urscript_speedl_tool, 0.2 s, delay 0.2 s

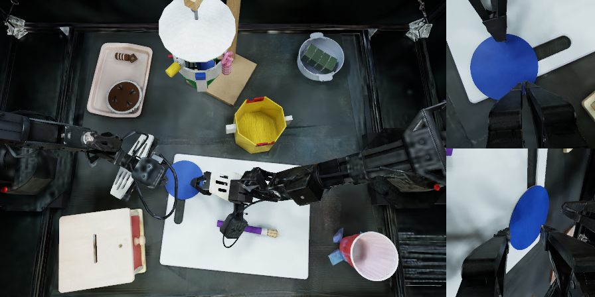R -46 690 78, -75 66 7, -66 -75 6, 34. L -136 675 86, 55 79 -26, -42 -1 -91, 0. Camera 721, 1 97 24, 100 -1 0

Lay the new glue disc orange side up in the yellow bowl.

speedl(in_tool([-0.007, -0.003, 0.000, -0.02, -0.03, 0.03]), a=5) # right
rq_move(123) # right
speedl(in_tool([0.001, 0.002, 0.000, 0.00, 0.00, 0.00]), a=5) # left
rq_move(255) # left
